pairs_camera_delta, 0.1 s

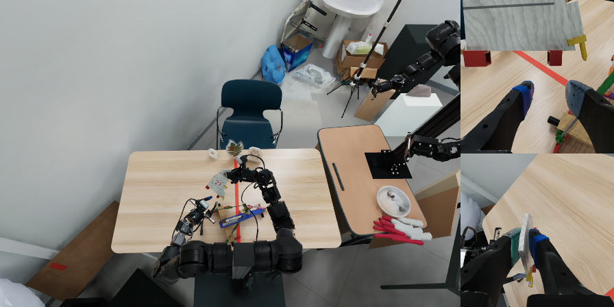R -25 95 1141, -88 -4 48, 47 -32 83, 3. L -83 234 1210, 63 -53 57, 74 63 -23, 31. Camera 1329, 1 -50 -87

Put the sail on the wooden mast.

R: position x=+3 y=+10 z=-33 rotation rx=+7.8 ry=-2.7 rz=-2.8 grip=-3 | L: position x=-12 y=+15 z=-23 rotation rx=+0.3 ry=-0.9 rz=+4.5 grip=+1
